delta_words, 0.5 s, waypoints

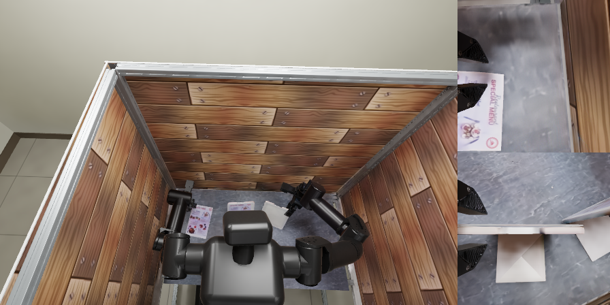R 363 1434 436, -26 95 -19, 36 28 89, 39. L -239 1570 515, 3 99 17, 98 0 -18, 29. Camera 1630, 1 86 51, 100 -1 0

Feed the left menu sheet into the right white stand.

R tipaway 0 open 1 L left 2 down 43 away 1 close 1
